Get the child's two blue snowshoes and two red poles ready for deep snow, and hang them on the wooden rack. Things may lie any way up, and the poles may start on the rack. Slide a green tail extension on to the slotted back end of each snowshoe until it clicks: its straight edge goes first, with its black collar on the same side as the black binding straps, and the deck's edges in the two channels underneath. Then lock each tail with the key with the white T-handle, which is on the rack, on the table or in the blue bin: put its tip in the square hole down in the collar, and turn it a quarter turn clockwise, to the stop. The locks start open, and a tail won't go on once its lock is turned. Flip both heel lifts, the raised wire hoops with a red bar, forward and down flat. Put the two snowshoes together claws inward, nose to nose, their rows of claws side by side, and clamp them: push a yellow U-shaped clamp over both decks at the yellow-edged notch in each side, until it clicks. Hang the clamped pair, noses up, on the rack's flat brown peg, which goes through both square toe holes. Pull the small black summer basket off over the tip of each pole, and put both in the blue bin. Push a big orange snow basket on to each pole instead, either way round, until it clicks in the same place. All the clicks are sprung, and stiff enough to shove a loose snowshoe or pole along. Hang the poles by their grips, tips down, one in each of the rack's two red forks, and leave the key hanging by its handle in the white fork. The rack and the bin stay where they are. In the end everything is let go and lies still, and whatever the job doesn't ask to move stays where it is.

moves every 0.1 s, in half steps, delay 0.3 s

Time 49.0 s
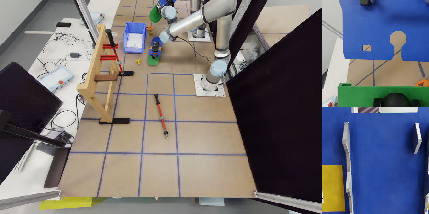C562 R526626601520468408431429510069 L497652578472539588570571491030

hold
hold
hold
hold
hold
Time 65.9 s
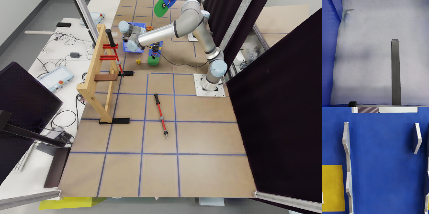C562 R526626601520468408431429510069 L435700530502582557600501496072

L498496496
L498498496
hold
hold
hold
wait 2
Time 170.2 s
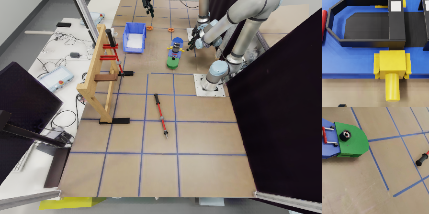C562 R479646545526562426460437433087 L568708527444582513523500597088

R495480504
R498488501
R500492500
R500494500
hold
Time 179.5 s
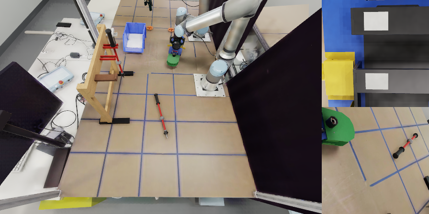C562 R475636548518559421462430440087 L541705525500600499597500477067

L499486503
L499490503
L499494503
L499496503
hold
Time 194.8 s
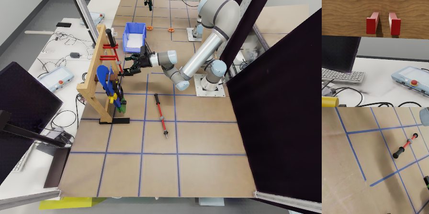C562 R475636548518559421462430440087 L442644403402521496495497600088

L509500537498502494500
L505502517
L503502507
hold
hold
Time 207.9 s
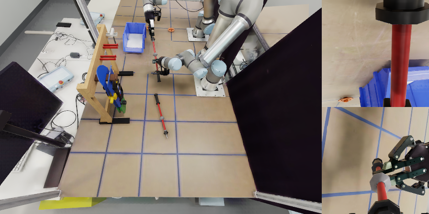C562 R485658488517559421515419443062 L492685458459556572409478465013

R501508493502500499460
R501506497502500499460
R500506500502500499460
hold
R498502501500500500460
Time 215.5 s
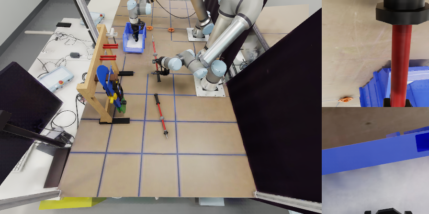C562 R441710553500600500480500402033 L492685458459556572409478465013

R503536501
R504526500500500500516
R502516499500500500516
R502510499500500500516
R502504499500500500516
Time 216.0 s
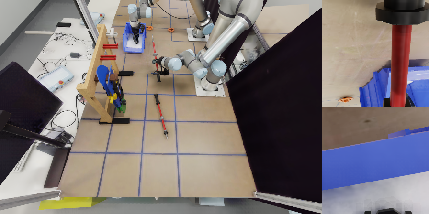C562 R441716553500600500480500402033 L492685458459556572409478465013

R502490499500500500529
R504478498500500500515
R504466498500500500516
R502454499500500500516
R500446500
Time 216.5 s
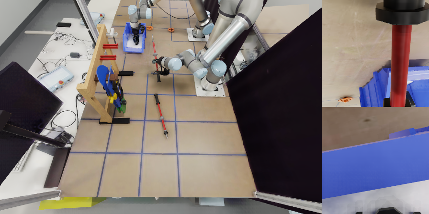C562 R441718553500600500480500402049 L492685458459556572409478465013

R499444498
R499444498
R499454498
R499454498500500500505
R500454500500500500505
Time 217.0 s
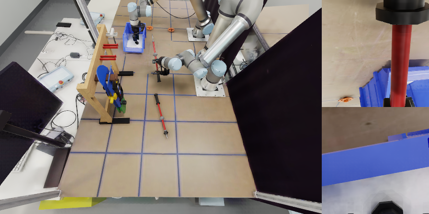C562 R441712553500600500480500402064 L492685458459556572409478465013

R500450500500498500505
R500448500500498500505
R499446498
R499444498
R499444498
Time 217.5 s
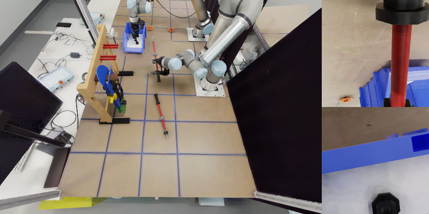C562 R441706553500600500480500402069 L492685458459556572409478465013

R499454498
R502466499
R502478499
R502486499
R499490498
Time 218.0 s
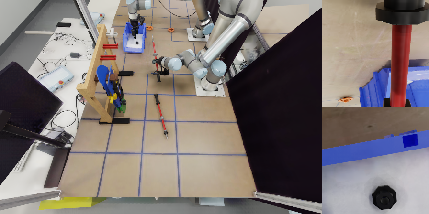C562 R441699553501600500481500402069 L492685458459556572409478465013

R499492498
R499492498
R499494498
hold
hold
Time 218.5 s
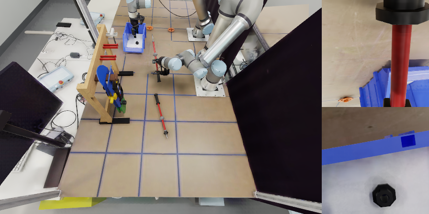C562 R441697553501600500481500402069 L492685458459556572409478465013

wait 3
R495490535501502502500
R484462620500506504500
R479426729501512506500
R481432715501512506500
R493412777501514508500
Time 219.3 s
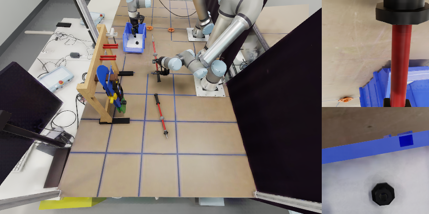C562 R441696554500600500481500402069 L492685458459556572409478465013

R501434711501510506500
R514426736501512506500
R519436707501510506500
R519452655502508504500
R514470603501506502500
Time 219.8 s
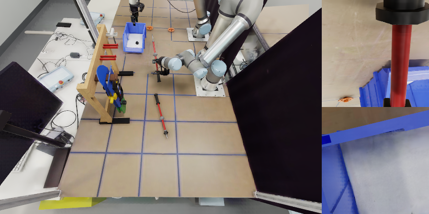C562 R438685586496600500475499403069 L492685458459556572409478465013

R509486557
R506494530
R504498515
R504500509
R502502506
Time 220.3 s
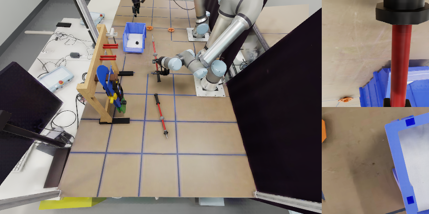C562 R440678608494600501472499404069 L492685458459556572409478465013

hold
hold
hold
hold
R509516511
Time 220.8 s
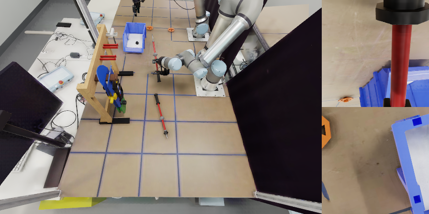C562 R441678609494600501471499404069 L492685458459556572409478465013

R534554549499500498500
R572604597500500496500
R617650637499500494500
R604630616499500494500
R631644622499500492500
R640638608499502492500
R627620589499502494500
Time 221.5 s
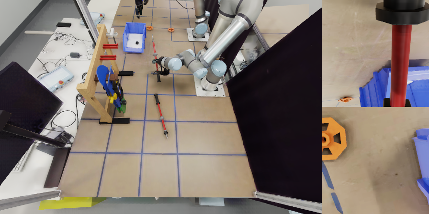C562 R448689619496600501471500404069 L492685458459556572409478465013

R597586563
R561552537
R532526519
R515512509
R504504505
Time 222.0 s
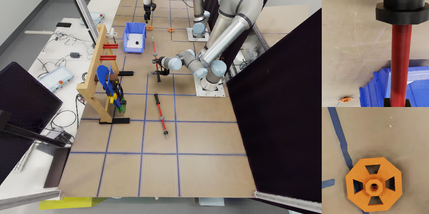C562 R466708634500600500471500404069 L492685458459556572409478465013

hold
R495496498
R494494496
R494494496
R494494496
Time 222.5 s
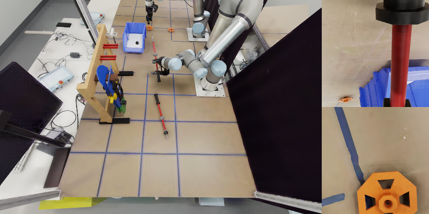C562 R470711636500600501470501405069 L492685458459556572409478465013

R497496497
hold
hold
hold
hold
R502514499498498501518
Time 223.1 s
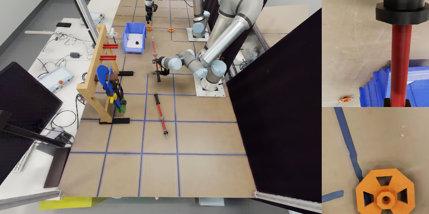C562 R469710636500600501470501404069 L492685458459556572409478465013

R502526499499496498518
R502538499499494498518
R502548499499492498518
R502550499499492498506
R502552499499492498500
R502542499499494498500
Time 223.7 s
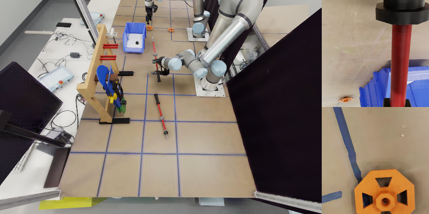C562 R469712636500600500472500404084 L492685458459556572409478465013

R502544499
R504544498499496498500
R504548498
R504550498500496500500
R502548499
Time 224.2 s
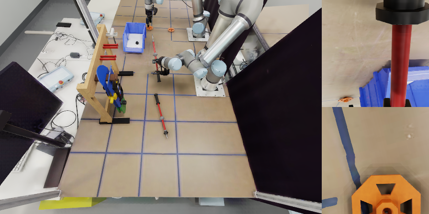C562 R469718636501600500475500403087 L492685458459556572409478465013

R502542499
R502536499
R502526499
R502518499
R502510499499498498460
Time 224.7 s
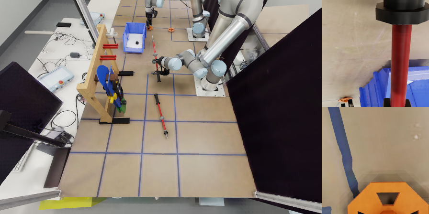C562 R469725636501600500476500403087 L492685458459556572409478465013

R502506499499498498460
R502504499499500498460
hold
R500500500500500500460
R501500502500500500460
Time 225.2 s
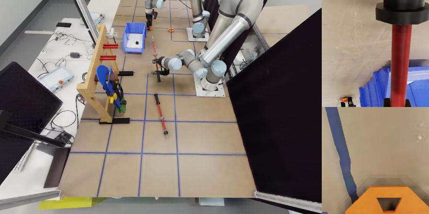C562 R470727635501600500477500403081 L492685458459556572409478465013

R501500502500500500460
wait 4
R500488500
R500476500
R500464500
R499452503
R499446503
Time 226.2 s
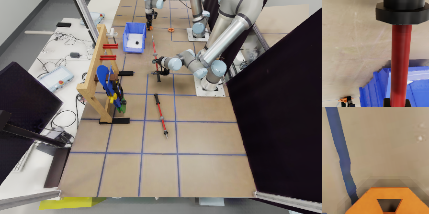C562 R470728635502600500477500403074 L492685458459556572409478465013

R499444503
R499444503
R498450501
R499462503
R499474503
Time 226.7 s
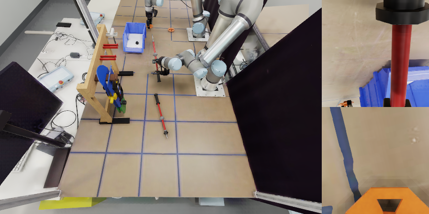C562 R470722635502600500477500403074 L492685458459556572409478465013

R499482503
R497488503
R497490503
R497492503
R499496503
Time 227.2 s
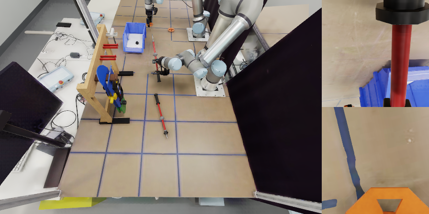C562 R470717635502600500477500403074 L492685458459556572409478465013

hold
hold
hold
hold
R456452480498500512490
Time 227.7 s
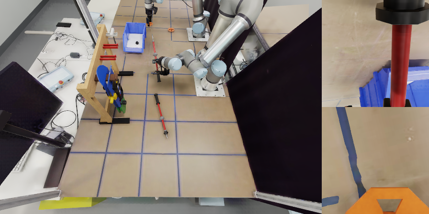C562 R470716636501600500477500403074 L492685458459556572409478465013

R372336429493496540490
R374338430493496540490
R325232377487492560490
R367282398488492549490
R403332420489494535490
R419334417490494533490
R446384440492494523490
R464416457496496515490
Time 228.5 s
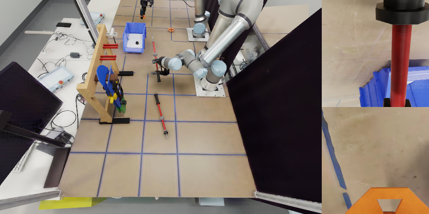C562 R450689625479598495480491402074 L492685458459556572409478465013

R479450472498498510490
R489474485
R496488491
R498494494
R498496496
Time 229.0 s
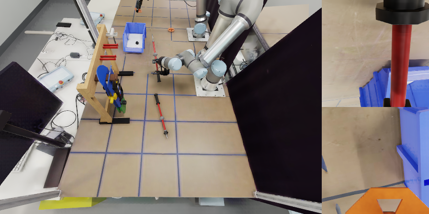C562 R442673617469595492484486402074 L492685458459556572409478465013

hold
hold
hold
hold
R502504480495500498490
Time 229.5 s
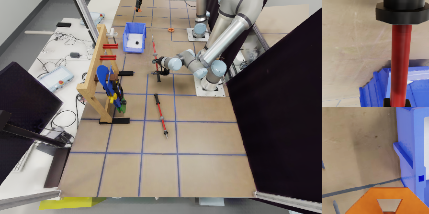C562 R442672616468594491484486402074 L492685458459556572409478465013

R504508424482500494490
R513512342462500488490
R530510250442502477490
R529510279450502480490
R551502219436504469490
R544500288452504475490
R572488227440506461490
R561488291454504468490
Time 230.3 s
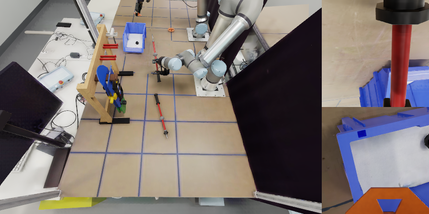C562 R444672592474593473482468407074 L492685458459556572409478465013

R591474235443506453490
R575478298456504462490
R603462253447506449490
R582470315460506458490
R606456285456506447490
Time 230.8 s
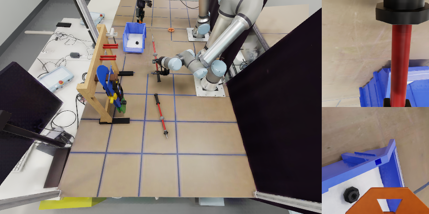C562 R453671555488585449472447420074 L492685458459556572409478465013

R618446278454506439490
R596456324463504450490
R596454337468504451490
R574464377476504460490
R553474416484502472490
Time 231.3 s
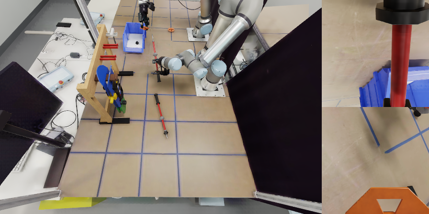C562 R468664522506571430456439435074 L492685458459556572409478465013

R533484449490502482490
R519492472495500489490
R510498487498500494490
R504502494
R501502497
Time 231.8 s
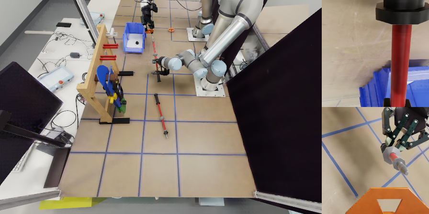C562 R478659505517560422443441443074 L492685458459556572409478465013

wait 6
R506492493
R512486486
R517478478
R519470474
R522468471
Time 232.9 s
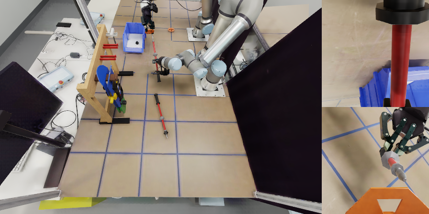C562 R479659503518559421442441443074 L492685458459556572409478465013

R522466469
R518472475
R515478478
R512484482
R511492480
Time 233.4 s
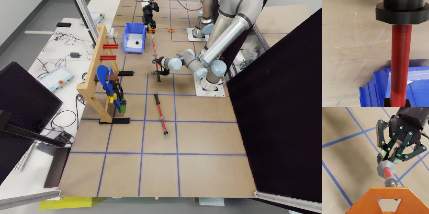C562 R482655500518559421442442443074 L492685458459556572409478465013

R509500476
R509508475
R508514473
R508518473
R508520473
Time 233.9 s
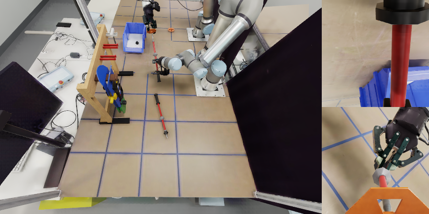C562 R483653497518559421442441443074 L492685458459556572409478465013

R509524470
R510526467
R508528464
R508528464
R508528464
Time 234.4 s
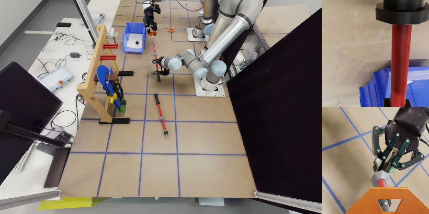C562 R484656493518559421442441443074 L492685458459556572409478465013

R510528463
R510526467
R509524470
R507520475
R506518478
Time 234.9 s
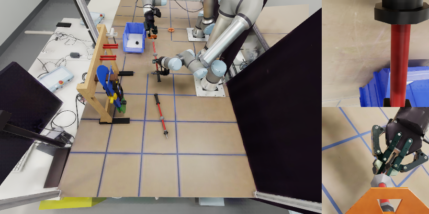C562 R485660487518559421442441443074 L492685458459556572409478465013

R506514484
R504510489
R504508494
R505508496
R505506496
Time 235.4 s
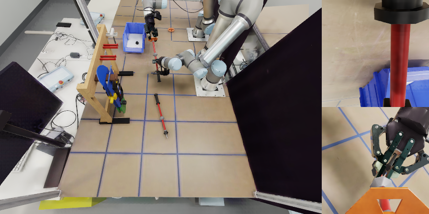C562 R486662484518559421442441443074 L492685457459556572409478465013

R505506496
R505506496499500498514 L499496503
R506506498499500498514 L499496503
R506506498499500498514 L499496503
R507506497499500498514 L499496503
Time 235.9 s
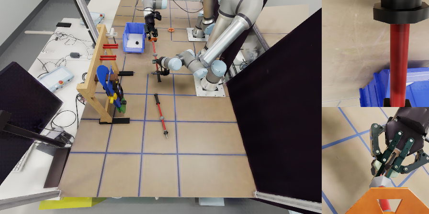C562 R486662483517559421442441443074 L492685457459556572409478465013

R503498507501500497512
R499488518
R497480528
R492472536
R491468539
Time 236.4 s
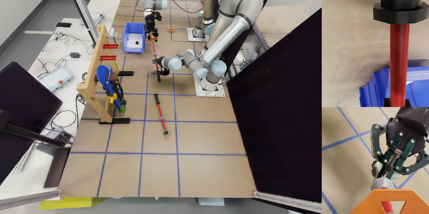C562 R486663483518558421442441444087 L492685458459556573409478465013

R489468540
R491472534
R491472534
R492470536
R491468539
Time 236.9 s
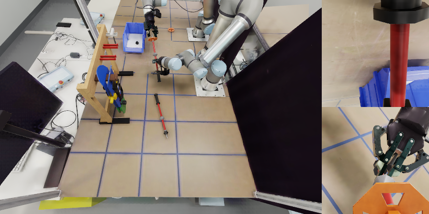C562 R485660488518559421441442443087 L492685458459556572409478465013

R491468541
R491466541
R490468541
R492472536
R494478527
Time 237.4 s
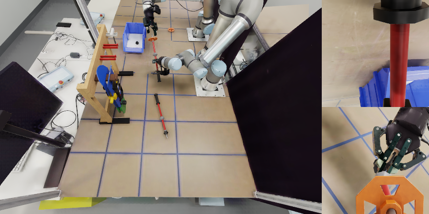C562 R484656493518559421441442443087 L492685458459556572409478465013

R496484517
R498490510
R498494505
R497496503
hold
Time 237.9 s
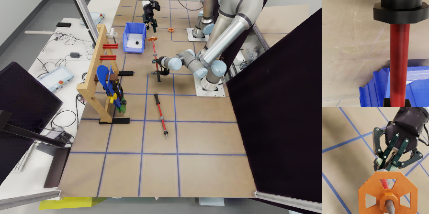C562 R483652498518559421441442443087 L492685458459556572409478465013

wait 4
L499502498496500502490
L492502492489506509490
L482502484476512521490
L467500473460522534490
L450496459445530550490
